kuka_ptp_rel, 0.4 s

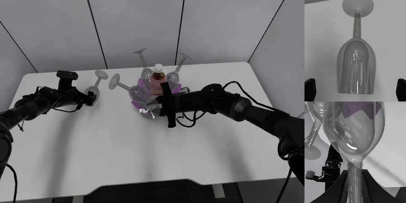R joints 24 105 -66 72 36 34, 373 -15 174, 32 75 -58, -79 -13 -60, 14. L joints -1 113 -72 -44 16 53, 504 263 90, 62 -20 -76, -26 -97 4, 93. Camera 28 8 702, 57 -4 -82, -7 -100 0

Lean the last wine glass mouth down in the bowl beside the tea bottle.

R: PTP_REL {A1 -0.20, A2 -0.28, A3 0.13, A4 -0.31, A5 -0.01, A6 0.33}
R: GRIP(0.0)
L: PTP_REL {A1 0.01, A2 -0.02, A3 0.25, A4 -0.61, A5 -0.06, A6 0.48}
